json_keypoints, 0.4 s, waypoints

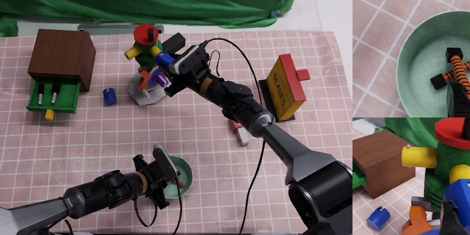R 440 15 211, 63 70 -33, 75 -67 0, 35. L 174 20 66, 27 -44 -85, -86 -52 -1, 8. Camera 10 -3 912, 37 -1 -93, 1 -100 1
{"right": {"points": [364.9, -68.9, 251.6, 419.8, 33.7, 211.5, 460.7, -2.9, 211.4]}, "left": {"points": [141.0, 73.1, 167.9, 161.9, 12.4, 65.5, 186.1, 27.0, 65.6]}}

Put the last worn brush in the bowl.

{"right": {"points": [365.2, -70.7, 252.4, 433.3, 20.2, 212.4, 448.2, 6.8, 212.4]}, "left": {"points": [140.3, 72.4, 167.6, 152.4, 6.3, 65.1, 194.7, 32.2, 65.4]}}
